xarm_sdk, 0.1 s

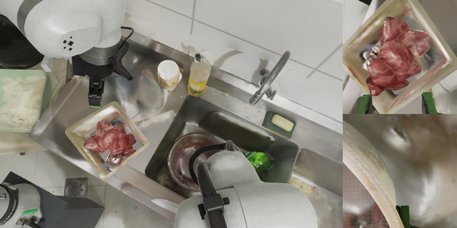R 363 -196 80, 8 35 -93, -69 -66 -31, 4. L 385 220 583, -30 15 -94, 86 46 -21, 50. Camera 219 -83 1176, 33 16 -93, 43 -90 0
right.set_servo_cartesian([362.7, -195.9, 79.7, -161.9, 10.6, -42.7])
right.set_gripper_position(39)
left.set_servo_cartesian([384.8, 220.2, 583.4, -167.6, -15.6, 114.8])
left.set_gripper_position(469)

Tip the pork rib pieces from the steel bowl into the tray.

right.set_servo_cartesian([363.6, -197.2, 76.8, -161.8, 10.5, -42.3])
right.set_gripper_position(0)
left.set_servo_cartesian([386.8, 219.9, 585.5, -167.6, -15.5, 114.8])
left.set_gripper_position(470)
